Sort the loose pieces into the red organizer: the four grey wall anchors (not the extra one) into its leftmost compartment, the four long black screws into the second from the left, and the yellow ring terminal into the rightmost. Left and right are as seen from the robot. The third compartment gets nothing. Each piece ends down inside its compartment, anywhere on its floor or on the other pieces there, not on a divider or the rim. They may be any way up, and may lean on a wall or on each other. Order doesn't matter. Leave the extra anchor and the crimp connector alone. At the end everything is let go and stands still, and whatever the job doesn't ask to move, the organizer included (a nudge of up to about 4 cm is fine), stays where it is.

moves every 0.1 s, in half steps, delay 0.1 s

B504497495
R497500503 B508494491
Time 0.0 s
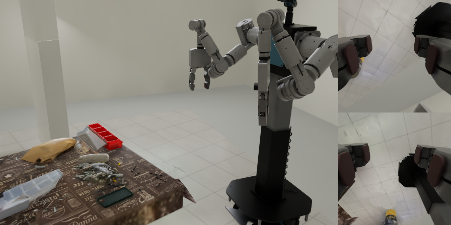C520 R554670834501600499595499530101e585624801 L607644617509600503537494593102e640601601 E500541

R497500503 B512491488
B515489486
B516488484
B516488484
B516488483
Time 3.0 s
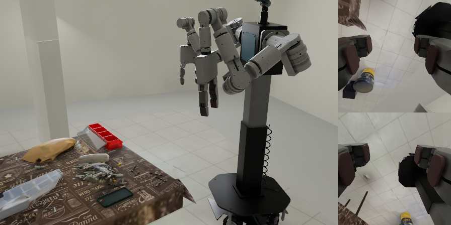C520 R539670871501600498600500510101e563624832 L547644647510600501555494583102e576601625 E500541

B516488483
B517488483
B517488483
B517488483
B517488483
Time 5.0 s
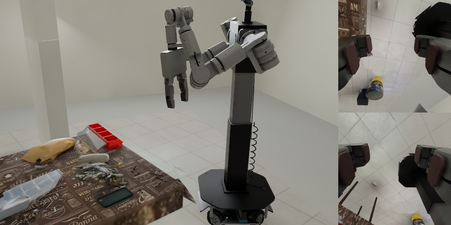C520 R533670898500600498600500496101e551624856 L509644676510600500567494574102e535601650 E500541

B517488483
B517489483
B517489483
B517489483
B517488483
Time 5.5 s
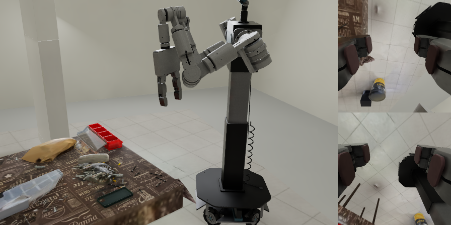C520 R533670904500600498600500492101e549624862 L501644683510600499569494572102e526601656 E500541

B517488483
B517488483
B517488483
B516488483
B516488483
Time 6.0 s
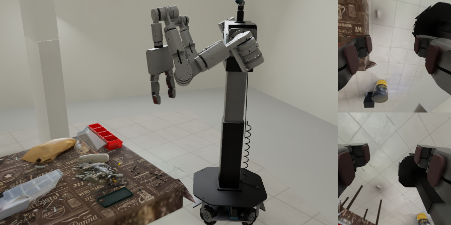C520 R532670912500600498599500488101e546624869 L491644692510600499572494569102e515601664 E500541

B516489483
B517489483
B517489483
B517489483
B517488483
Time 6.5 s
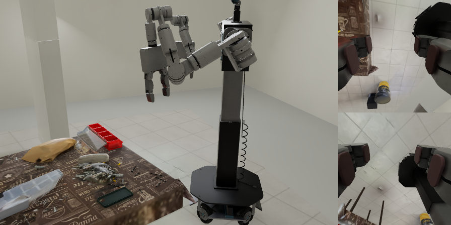C520 R532670919500600498599500485101e544624875 L483644700510600498574494567102e506601672 E500541

B517488483
B517488483
B517488483
B517489483
B517489483
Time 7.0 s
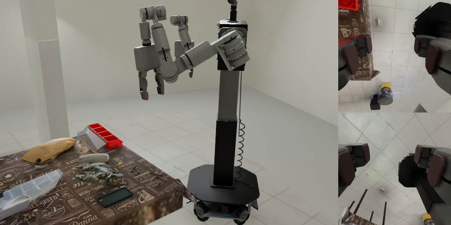C520 R531670926500600498598500481101e543624882 L475644709510600498577494564102e497601680 E500541

B517489483
B517488483
B513491487
B509494491
B505497495
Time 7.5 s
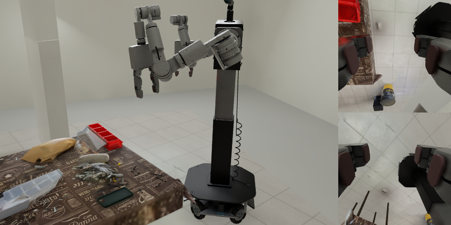C520 R532670933500600498597500478101e541624888 L468644718510600498579494561102e489601687 E500541

hold
hold
hold
hold
hold
E766515
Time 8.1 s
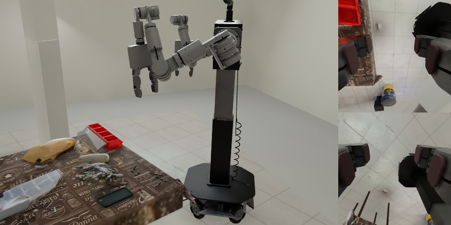C520 R532670934500600498597500477101e541624889 L467644720510600498579494561102e487601689 E505541

E766515
E725506
E655500
E583500
E524500
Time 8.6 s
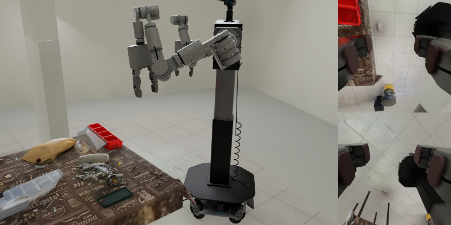C520 R532670934500600498597500477101e541624889 L467644720510600498579494561102e487601689 E549544

hold
hold
L497504500500494500500e501502498
L486512501503480500500e504508495
L472520499506460500500e506514490
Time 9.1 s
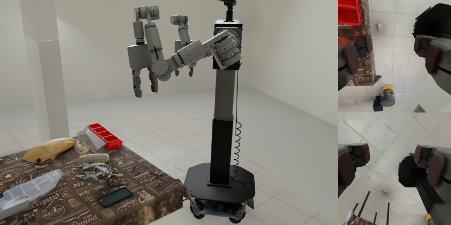C520 R532670934500600498597500477101e541624889 L466644720509600498579494562102e487601689 E553544

L460532494507440498500e512522484
L444544482505424497500e514526478
L430556465505410497500e518530476
L419568437503400497500e522536472
L417580406498392496500e525536469
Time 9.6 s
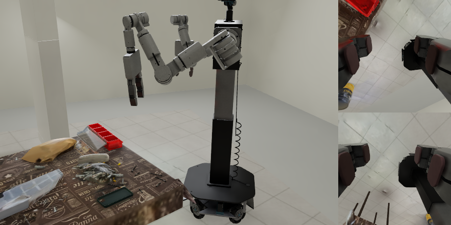C520 R532670934500600498597500477101e541624889 L451656715507599510520489597102e491608684 E553544

L421590372494384495500e529538467
L432600337488382495500e530538465
L456606307483384495500e533538465
L484606281477386496500e535536466
L514602265471392496500e535534466
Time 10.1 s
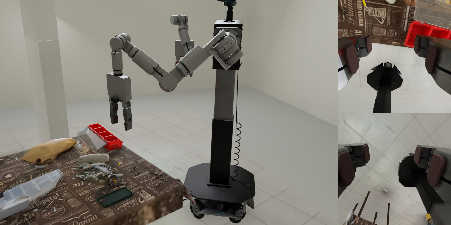C520 R532670934500600498597500477101e541624889 L433680675501600503423498564102e498618676 E553544

L542592260467400498500e536532468
L566576266464408498500e535528469
L587560281466420497500e532522472
L593544305467434498500e530520475
L591530335469446499500e527518478
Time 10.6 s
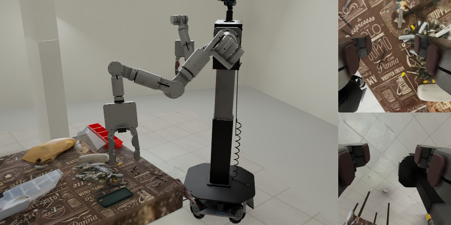C520 R532670934500600498597500477101e541624889 L446700614510596476402506482102e506624668 E553544

L583520368474458499500e523514483
L565512405480470498500e515508489
L538504448489482498500e508504494
L515502483496494499500e503500497
L503500497
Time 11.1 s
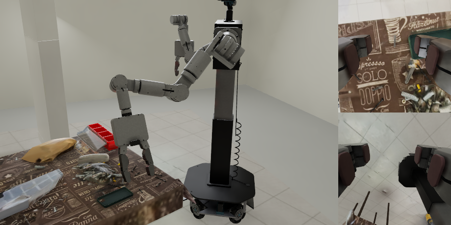C520 R532670934500600498597500477101e541624889 L463704588520591463412501453102e511627664 E553544

hold
hold
hold
L500500500500500500460
L500500500500500500460
L498500499500500500473
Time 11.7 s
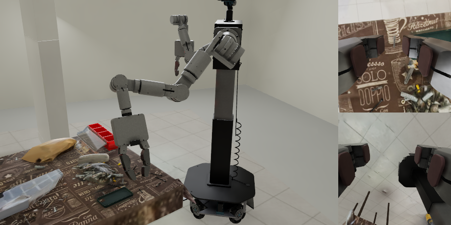C520 R532670934500600498597500477101e541624889 L463704587520590463412500453056e512627664 E553544

L500500500500500500460
L500500500500500500506
hold
hold
hold
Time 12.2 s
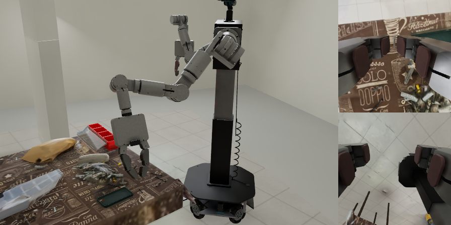C520 R532670934500600498597500477101e541624889 L463704587520590463412500453023e512627664 E553544

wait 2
L505524486e507504495
L516568458e518510486
L522576453e520510483
L518540476e511504491
L505508494
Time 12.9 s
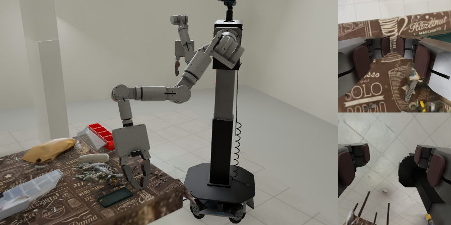C520 R532670934500600498597500477101e541624889 L465715581520590462411500453023e514629663 E553544

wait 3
L501502498
L502504501
L502504501
L500506500
L500506500
L500504500
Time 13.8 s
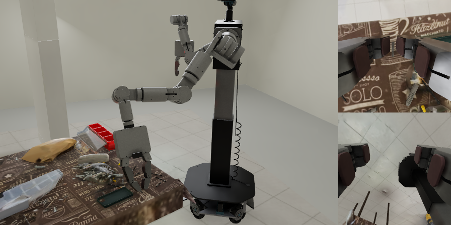C520 R532670934500600498597500477101e541624889 L466716580520590462412500453023e515629662 E553544

L500504500
L500504500
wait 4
L500502500
L500504500
L502504501
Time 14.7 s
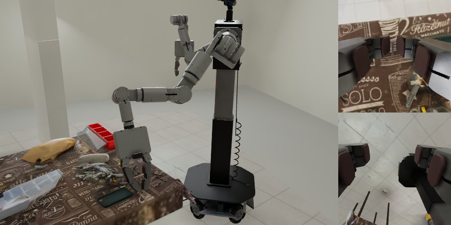C520 R532670934500600498597500477101e541624889 L466716580520590462412500453023e515629662 E553544

L502504501
L502504501500500500493
L500504500500500500493
hold
L500504500
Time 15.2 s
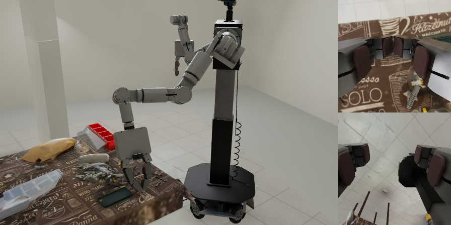C520 R532670934500600498597500477101e541624889 L466717580520590462412500453016e515630662 E553544

L500504500
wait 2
L502502501
L503490503
L506478505
L506474505
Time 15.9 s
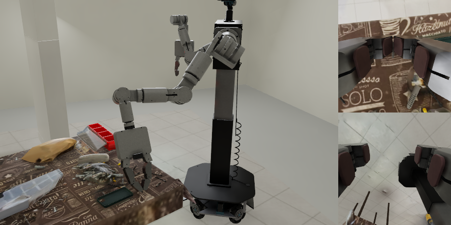C520 R532670934500600498597500477101e541624889 L466716580520590462412500453016e515630662 E553544

L507474504
L504484501
L504484501
L507476504
L506474505
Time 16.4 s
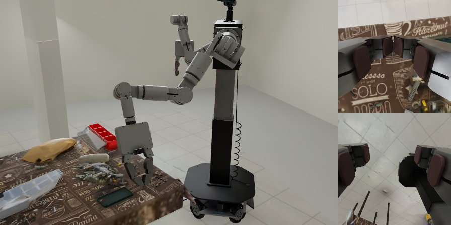C520 R532670934500600498597500477101e541624889 L468711582520590463412500453016e516631662 E553544

L507474504
L506482502
L502494501
hold
hold
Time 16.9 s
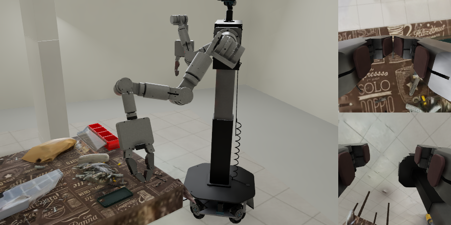C520 R532670934500600498597500477101e541624889 L469707583520591463412500453016e516631663 E553544

hold
L480500517501510498500e498502506
L433502567503534497500e490514526
L377502637507564495500e485528553
L333502716508588494500e479534578
L322496783510606495500e479538593
L396498683507566498500e490524560
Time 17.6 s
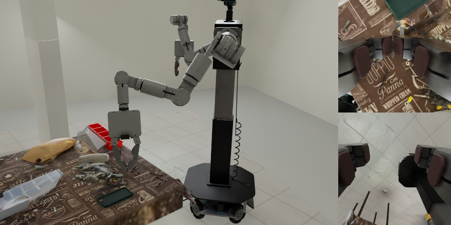C520 R531670934500600498597500477101e541624889 L442706616503592460400506504016e514636673 E553544

L413490704507566501500e491522564
L402474796507596501500e490526587
L438482709506564502500e494516561
L463476684506554502500e495512554
L471466710506564502500e494510561
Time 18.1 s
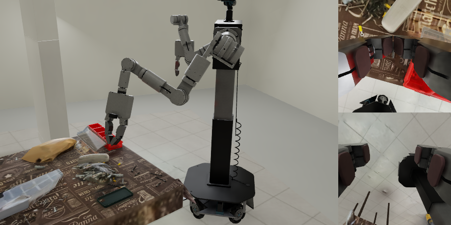C520 R532670934500600498597499477101e541624889 L420702675480594472425504566016e510642692 E553544

L480472671506548505500e498508548
L494488567503518503500e503506518
L499498513
hold
hold
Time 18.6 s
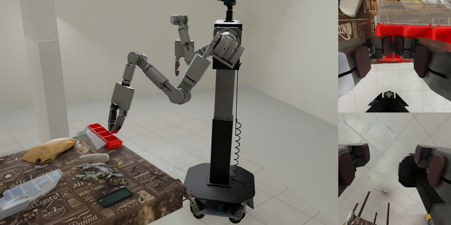C520 R532670934500600498597500477101e541624889 L417698701472594481445500583016e510643699 E553544

hold
L500512500
L500524500
L503530500
L503530500
L503528500
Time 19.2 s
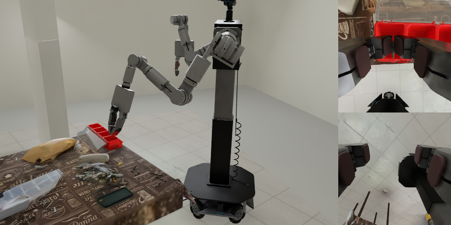C520 R532670934500600498597500477101e541624889 L416702701472594481445500583016e512645699 E553544

L503526500
L503522500
L501518498
L500512500e506508511
L500508500e507506514
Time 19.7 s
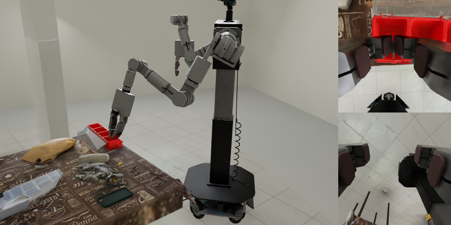C520 R532670934500600498597500477101e541624889 L417707700472594481445500583016e514647699 E553544

L500504503500500500508
L500498500500500500508
L500486500
L502476501
L499470502
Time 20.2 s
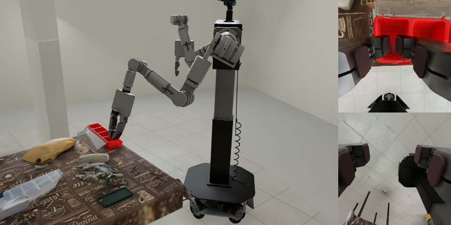C520 R532670934500600498597500477101e541624889 L417706700472594480444501583024e514647700 E553544

L499470502
L497472500
L497484500
L499494502
hold
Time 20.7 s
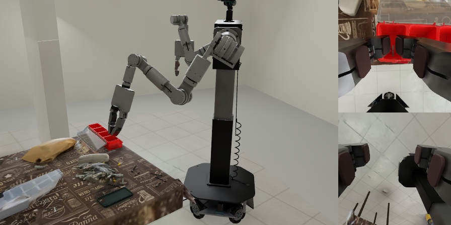C520 R532670934500600498597500477101e541624889 L417700700472594480444500583024e512645701 E553544

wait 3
L500500494e501502498
L498500475502498501500e505504497
L497496449503496503500e509508492
L499496422505492504500e514510491
L503496399503490505500e518512489
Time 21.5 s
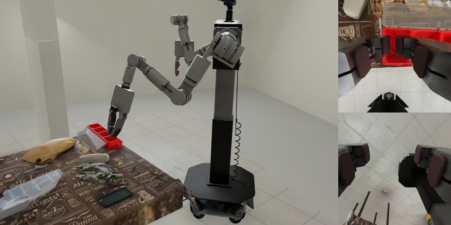C520 R532670934500600498597500477101e541624889 L416700696471594482444499583024e512645700 E553544

L513496376503488505500e522514487
L526498355503484505500e525514487
L543500338502482507500e526516488
L563504327500482506500e529518488
L586510323499480504500e530516489
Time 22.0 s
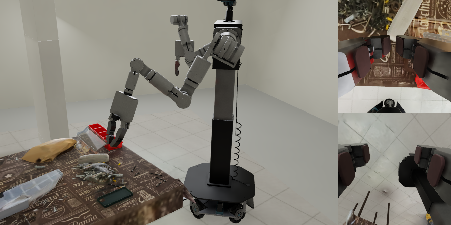C520 R532670934500600498597500477101e541624889 L423699657468593480434493575024e519649697 E553544

L604514323497478503500e531516492
L623516332496476502500e529516494
L637518346494478500500e528516498
L643520364494480498500e525514498
L643520386494480498500e523512498
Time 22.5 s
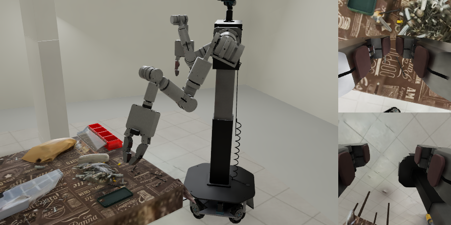C520 R532670934500600498597500477101e541624889 L453703614471591471422495562024e526653695 E553544

L634518407495482496500e518510500
L615516433495486496500e514508499
L586510453497490497500e510506501
L552508474498494499500e506502500
L518504492e503502500
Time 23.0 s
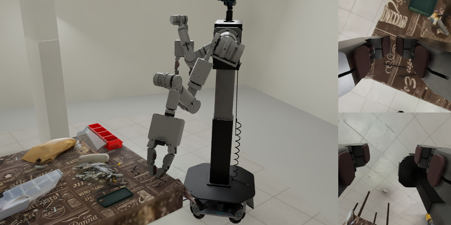C520 R532670934500600498597500477101e541624889 L483707594478591464414500552024e530655695 E553544

hold
hold
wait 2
L500518500e506504505
L498550499e520512517
L499558502e523514520
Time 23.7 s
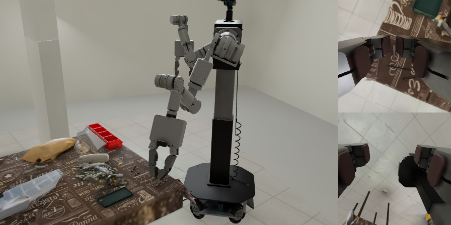C520 R532670934500600498597500477101e541624889 L483709592478590463414500551024e531655696 E553544

L503534505e513508509
L503510503
hold
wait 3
L500504500
L500506500
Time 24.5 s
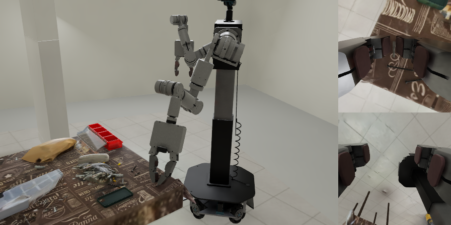C520 R532670934500600498597500477101e541624889 L484715592478590463414501551024e534657698 E553544

L499504502e482492511
L499504502e477490514
L496504502
L497504500
L500504500
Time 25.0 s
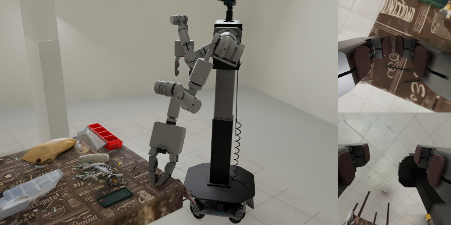C520 R532670934500600498597500477101e541624889 L483716593478590463414500551024e532656700 E553544

L500506500e484492510
L500506500e481490513
L497502503
hold
hold
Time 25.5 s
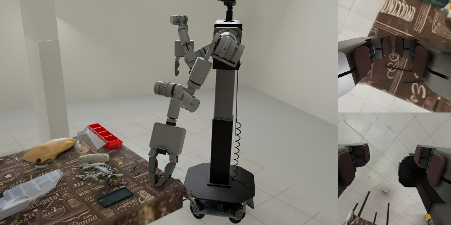C520 R532670934500600498597500477101e541624889 L483717593478590463414500551024e530655702 E553544

hold
L500502500500500500492
L500504500500500500492
hold
L500504500e484492510
Le479488511
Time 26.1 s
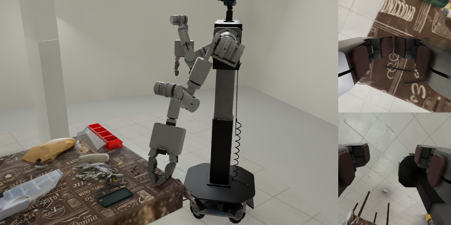C520 R532670934500600498597500477101e541624889 L483717593478590463414500551015e530655702 E553544

L497502503
hold
hold
L496490502
L493478505e469480505
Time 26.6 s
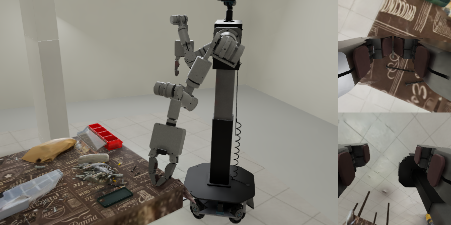C520 R532670934500600498597500477101e541624889 L483717593478590463414500551016e527653704 E553544

L490474505e465478506
L489474506
L492482503
L493480502
L493476505e472480505
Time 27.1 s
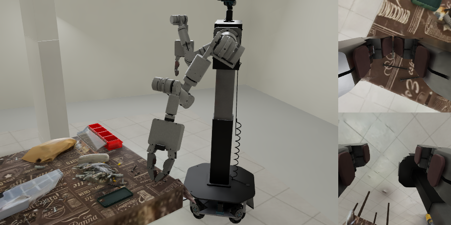C520 R532670934500600498597500477101e541624889 L482712594478591464414500551016e522650705 E553544

L492472503e468476506
L489472506
L492482503
L496494502
L500498500e490492502
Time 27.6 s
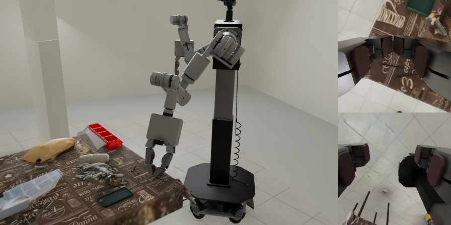C520 R532670934500600498597500477101e541624889 L480707595478591463414500551016e517646705 E553544

Le490492502
hold
hold
hold
L490498502e496498499
L464490511502504501500e497498497
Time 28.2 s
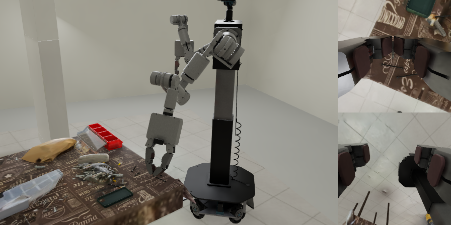C520 R532670934500600498597500477101e541624889 L480706595478590463414500551016e516646706 E553544

L429480523502508504500e498500496
L399470539499510507500e500502500
L376464559499514507500e502502501
L361462585500516506500e498500499
L355464607502518504500e497500497
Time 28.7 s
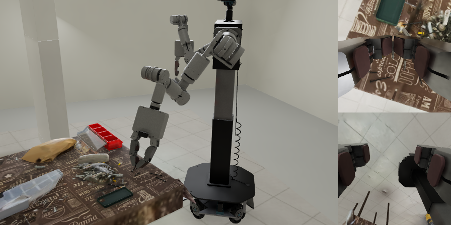C520 R531670934500600498597500477101e541624889 L456699605471589466418496558016e516646705 E553544

L358470631503522503500e496500496
L369476651504522501500e494498498
L387484667504522498500e493498502
L409494676502522494500e493498505
L433504678501520493500e495500506
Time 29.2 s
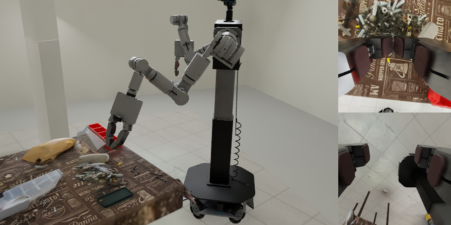C520 R532670934500600498597500477101e541624889 L422692644465590475430492571016e514645705 E553544

L457512673499518492500e496500507
L478520662499518492500e495500509
L494522644498516490500e495500509
L505522622498512490500e493498508
L510518594497510492500e496498507
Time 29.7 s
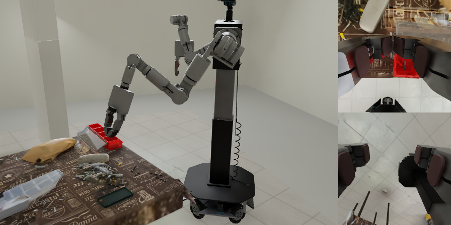C520 R532670934500600498597500477101e541624889 L414697686469593480441497580016e513645706 E553544

L511514566497508495500e498500506
L508510539e499500504
L502504515e499500502
hold
hold
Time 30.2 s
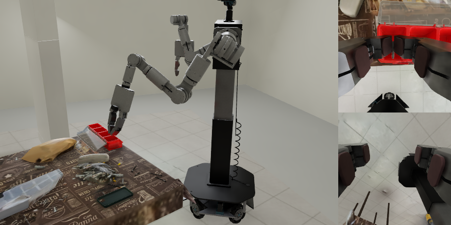C520 R532670934500600498597500477101e541624889 L416700699471594480444500583016e513646708 E553544

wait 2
L493508496
L488518492
L487522491
L488520492
L490518494
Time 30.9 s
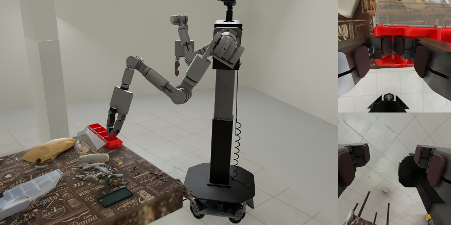C520 R532670934500600498597500477101e541624889 L414703699471594481445500583016e513646707 E553544

L490516494
L492514493
L495510496
L498508499
L500502500500500500508
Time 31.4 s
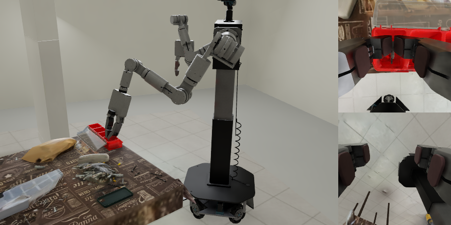C520 R532670934500600498597500477101e541624889 L412707698471594481445500583016e513646706 E553544

L501498498500500500508
L500486500
L500476500
L497470500
L497470500
